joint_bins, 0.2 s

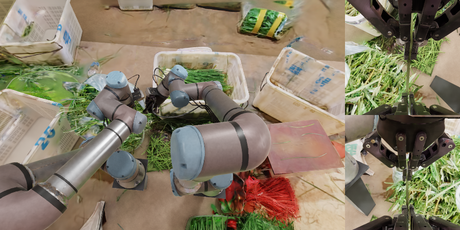R joints 103 -88 125 -116 -53 73, 310 164 527, -28 55 -79, 89 46 1, 5. L joints 66 -123 141 -108 -91 -143, 270 235 530, -1 0 -100, -87 -50 1, 5. Camera -140 -5 1378, 46 2 -89, 9 -100 2

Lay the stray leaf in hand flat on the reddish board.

128 128 128 128 128 128 0 128 128 128 128 128 128 6
